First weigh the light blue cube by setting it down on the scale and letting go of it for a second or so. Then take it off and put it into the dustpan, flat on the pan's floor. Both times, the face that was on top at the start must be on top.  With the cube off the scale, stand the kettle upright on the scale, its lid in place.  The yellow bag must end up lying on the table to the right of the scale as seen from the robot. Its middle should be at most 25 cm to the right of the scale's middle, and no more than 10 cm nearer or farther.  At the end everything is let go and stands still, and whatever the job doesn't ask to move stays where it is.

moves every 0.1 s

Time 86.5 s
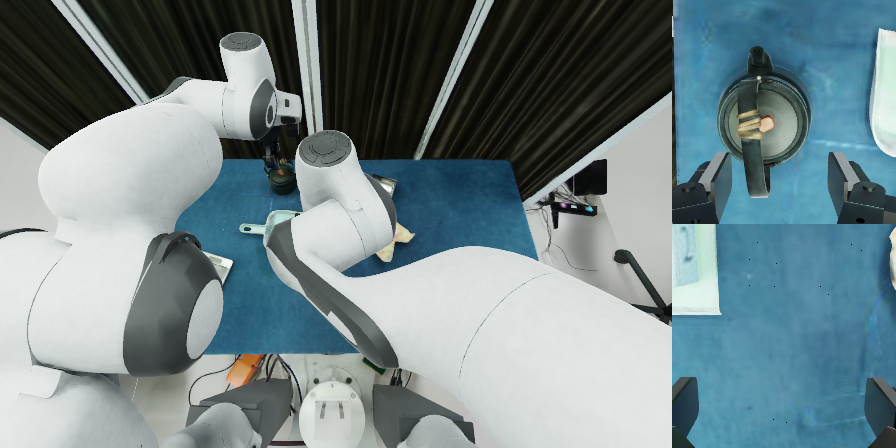C567 R494664310500600499600500494085e547547218 L457672372500600500507500400051e445567260

R499499502 L499501502
hold
hold
hold
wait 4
L498499499500508500500
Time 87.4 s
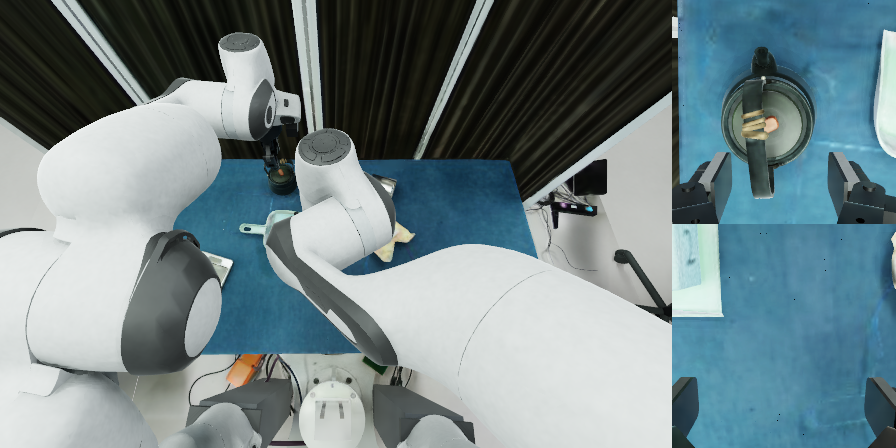C567 R494664311500600499600500494085e547547219 L457672372500600500507500400051e444567260

L496498498500515500500
L494498498500522500500
L491499497500525501500
L490500496500526501500
L490501496500527502500
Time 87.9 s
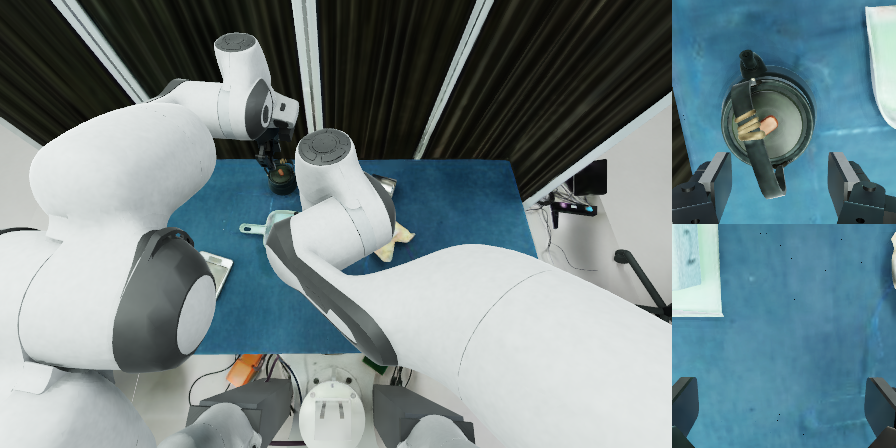C567 R494664311500600499600500494085e547547219 L456673372502600500483500402051e443567261

L492501496500520502500
L494501496500513502500
L496501495500508502500
L496500495500505502500
L496500496500504502500
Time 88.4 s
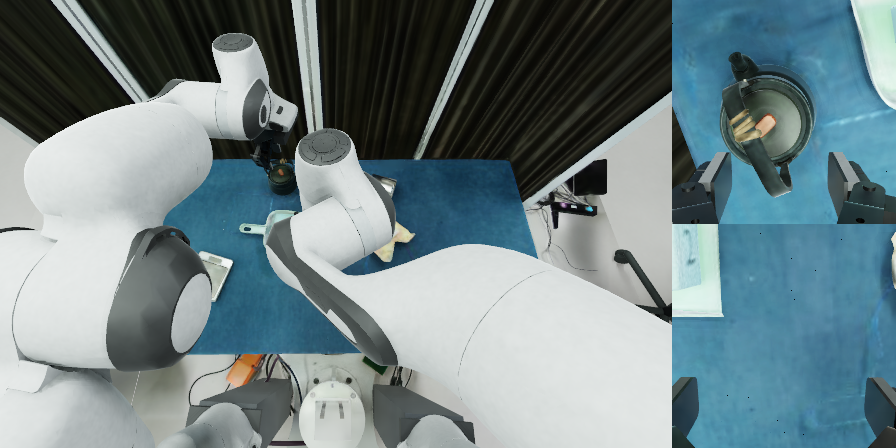C567 R494664311500600499600500494085e547547219 L455673372502600500472500404051e442567261

L496500496500504502500
L496500496500503502500
L497499496
L499498497
L500497497
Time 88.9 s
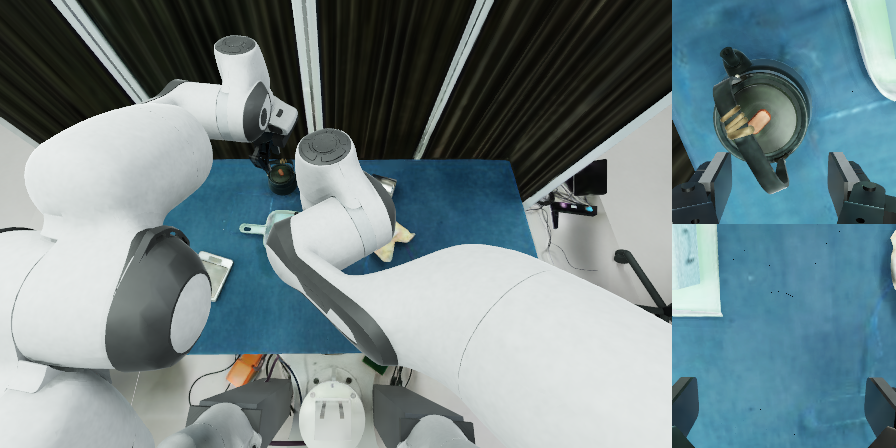C567 R494664311500600499600500494085e547547219 L454674371500600499468499405051e442567261

L500497498
L500497498
hold
hold
hold
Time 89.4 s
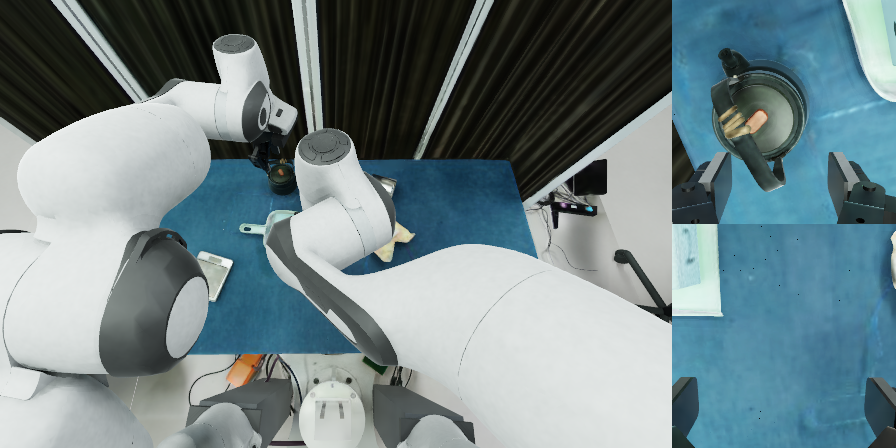C567 R494664311500600499600500494085e547547219 L454673371500600500468500405051e442566260

hold
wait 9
L501504505500492500500
L502506508500484500500
L503509511500477500500
L504512514500473500500
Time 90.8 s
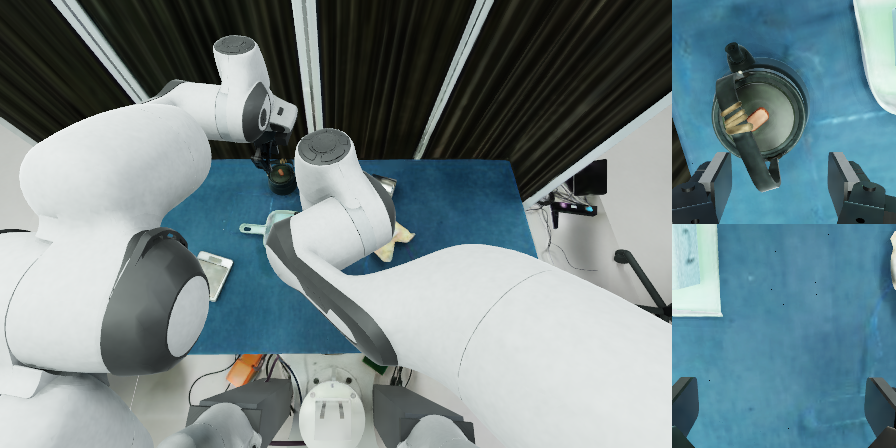C567 R494664311500600499600500494085e547547219 L454673371500600500482500402051e442567260

L505514516500472500500
L507515517500472500500
L507518515500477499500
L507521513500482499500
L505524510500489499500
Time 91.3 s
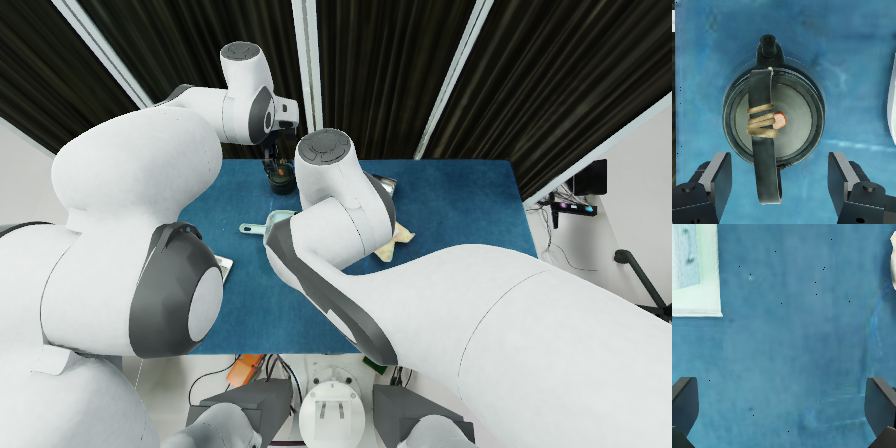C567 R494664311500600499600500494085e547547219 L455679374500600500509500400051e443570263

L504526509500493500500
L504519508500496500500
L504512507500497499500
L505505507
L504501507
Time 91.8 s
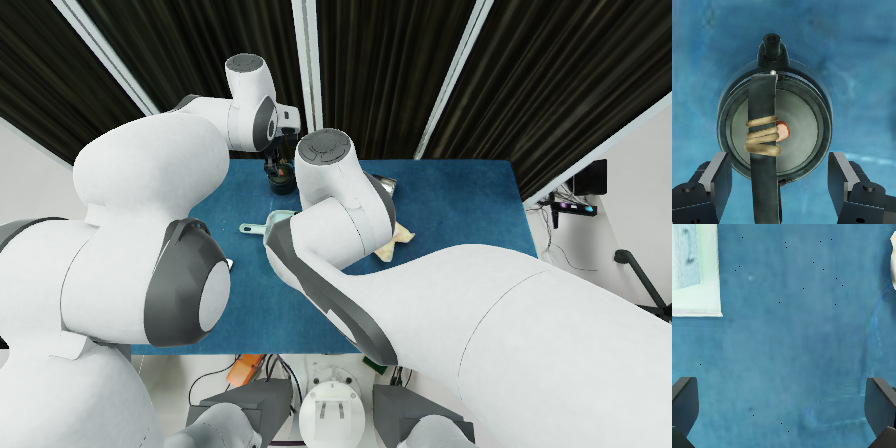C567 R494664311500600499600500494085e547547219 L455684374500600499512499401051e444573266

L504500507501498499460
L504501507500498500460
L503502506500498500460
L503503504500499500462
L502503501499499500470
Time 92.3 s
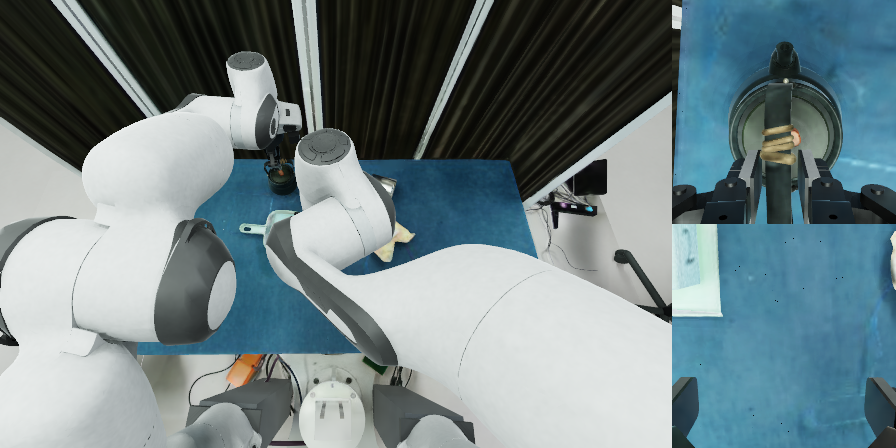C567 R494664311500600499600500494085e547547219 L456684376500600500513500401021e445574266

L500501500499499500479
L499500499499500500488
L499500498499500500488
L499500498499500500488
L499500498
L499500498
L499500498
L499500498
L499490498
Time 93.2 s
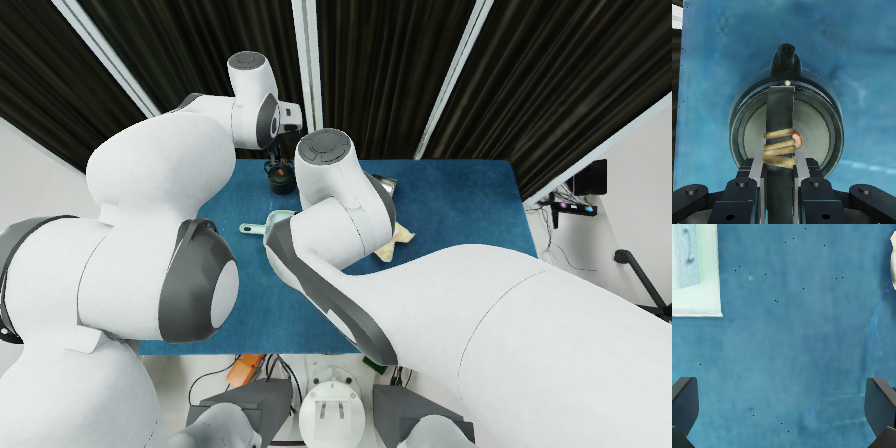C567 R494664311500600499600500494085e547547219 L456684376500600500514500401012e445574266

L499480498
L499472499
L500465501
L500467501
L500473499
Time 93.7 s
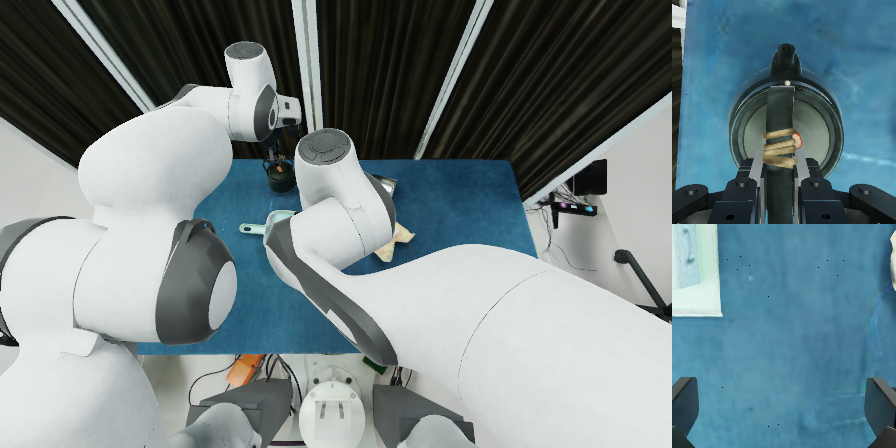C567 R494664311500600499600500494085e547547219 L456680376500600498514498401012e445574266

L500480498
L500485498
L500487498
L500487498
L500488498
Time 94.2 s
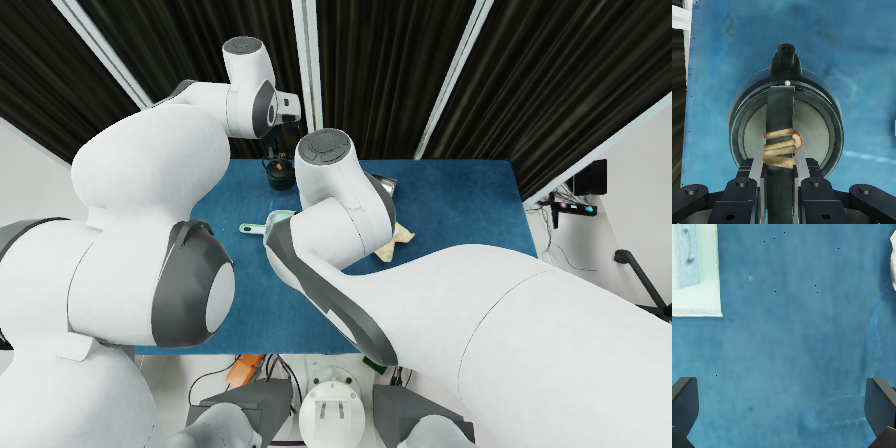C567 R494664311500600499600500494085e547547219 L456677376500600499514499401012e445573265

L500490497
L499494496
L499499496
L499502496
L499504498
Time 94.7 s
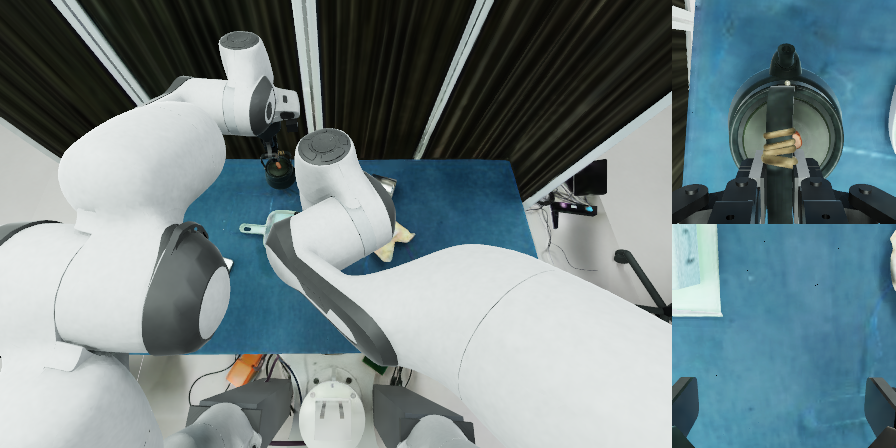C567 R494664311500600499600500494085e547547219 L455675375500600499514499401012e444571264

L500503500
L501501501
L501500503
L501500503
L501500503
L501500503
L500500503
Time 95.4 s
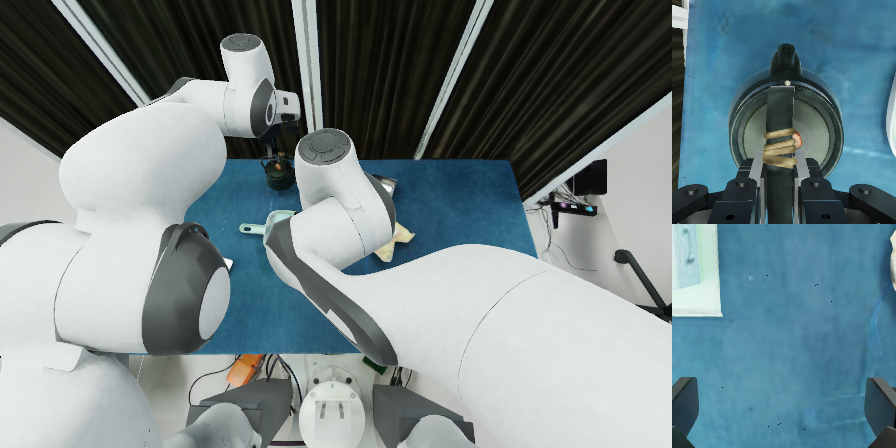C567 R494664311500600499600500494085e547547219 L455676375500600499514499401012e445571264

L500500503
L500500502
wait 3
L498489497
L495478494
L488472482
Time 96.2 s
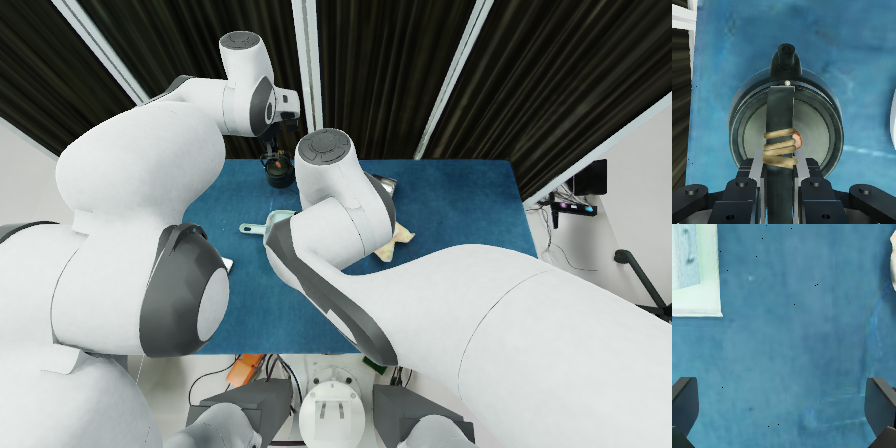C567 R494664311500600499600500494085e547547219 L455673376500600501514501401012e444570262

L481470470
L478473460
L474480452
L473486448
L473491447
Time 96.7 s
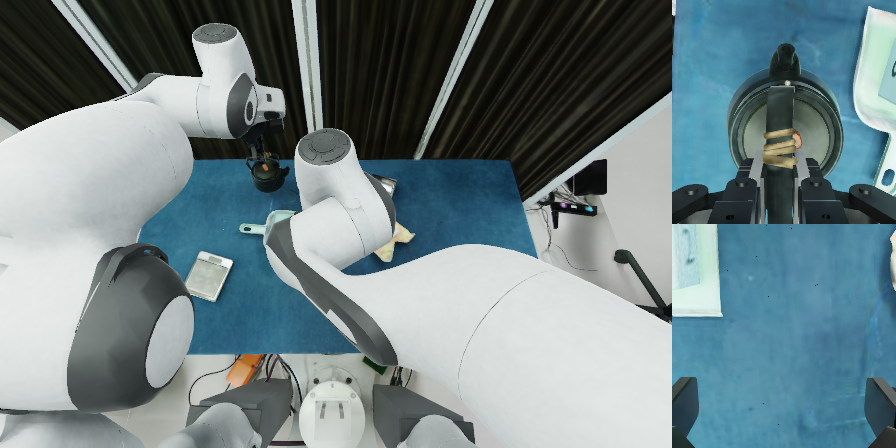C567 R494664311500600499600500494085e547547219 L449665367500600500516500401012e441562254

L472494448
L471497448
L472498450
L472498450
L472499449
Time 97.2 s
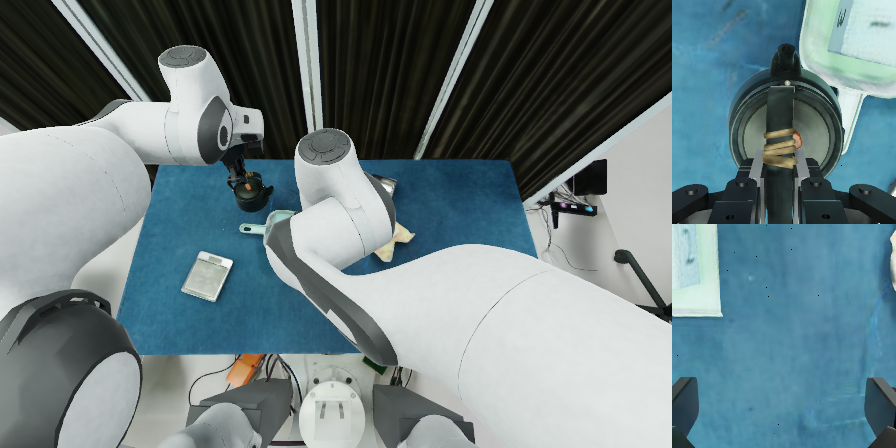C567 R494664311500600499600500494085e547547219 L439664351499600499516499401012e437553242

L473499451
L473499451
L472499451
L473498452
L473498452
